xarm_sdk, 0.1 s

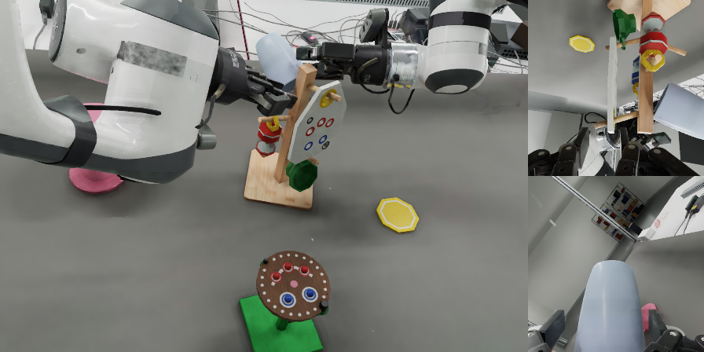R 577 -24 302, 20 97 -14, 58 -23 -78, 85. L 416 37 355, 34 -80 -49, 89 44 -10, 34. Camera -116 197 787, 63 -19 -75, -13 -98 14
right.set_servo_cartesian([577.3, -24.3, 301.5, -100.4, -37.5, -5.1])
right.set_gripper_position(845)
left.set_servo_cartesian([415.9, 36.5, 354.6, -168.5, 59.9, 126.4])
left.set_gripper_position(334)

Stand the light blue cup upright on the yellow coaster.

right.set_servo_cartesian([585.9, -0.8, 296.8, -100.6, -37.0, -5.4])
right.set_gripper_position(850)
left.set_servo_cartesian([416.9, 35.5, 353.6, -168.6, 59.9, 126.3])
left.set_gripper_position(336)
